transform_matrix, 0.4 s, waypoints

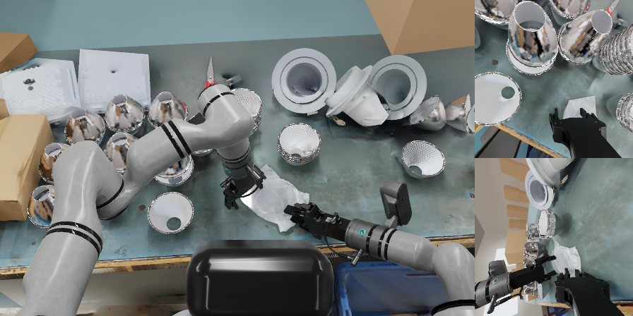R 335 -109 24, 51 73 -46, -27 -37 -89, 20. L 383 -14 28, 10 -13 -99, 62 -76 16, 64. Camera -82 12 879, 55 -1 -84, -2 -100 0
right matrix: 0.814 -0.270 0.515 0.335 -0.581 -0.369 0.725 -0.109 -0.006 -0.889 -0.457 0.024; gripper: 0.020
left matrix: 0.776 0.623 0.102 0.383 0.631 -0.765 -0.129 -0.014 -0.002 0.165 -0.986 0.028; gripper: 0.064

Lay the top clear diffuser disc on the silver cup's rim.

right matrix: 0.813 -0.270 0.516 0.335 -0.582 -0.368 0.725 -0.109 -0.006 -0.890 -0.456 0.024; gripper: 0.019
left matrix: 0.777 0.622 0.098 0.381 0.629 -0.767 -0.127 -0.014 -0.004 0.160 -0.987 0.024
